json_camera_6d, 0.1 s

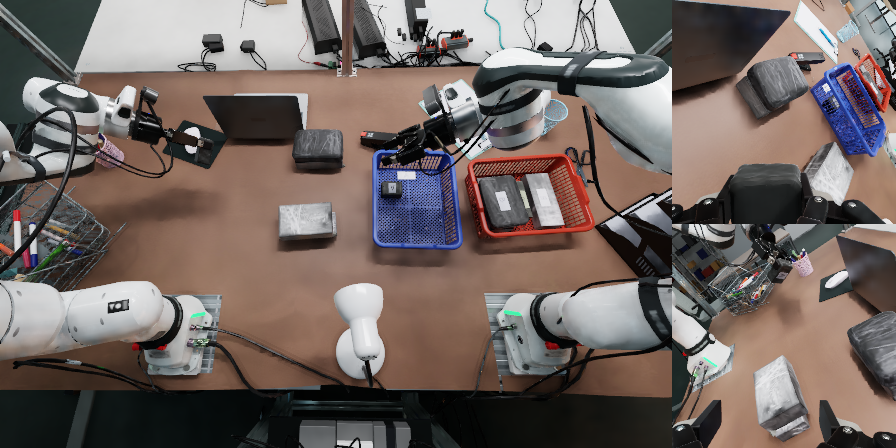R 123 -180 741, -86 27 43, 17 -64 75, 82. L -374 -226 819, 78 14 60, 56 28 -78, 54. Camera 933, -2 -32 -95
{"right": {"position": [0.123, -0.180, 0.741], "rotation": [-0.478, -0.718, -0.506, 0.171, -0.641, 0.748], "gripper": 0.082}, "left": {"position": [-0.374, -0.226, 0.819], "rotation": [0.275, -0.951, -0.139, 0.556, 0.275, -0.784], "gripper": 0.054}}

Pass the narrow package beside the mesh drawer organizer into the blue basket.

{"right": {"position": [0.107, -0.177, 0.751], "rotation": [-0.422, -0.759, -0.496, 0.161, -0.602, 0.782], "gripper": 0.082}, "left": {"position": [-0.330, -0.230, 0.802], "rotation": [0.225, -0.947, -0.229, 0.470, 0.312, -0.826], "gripper": 0.014}}
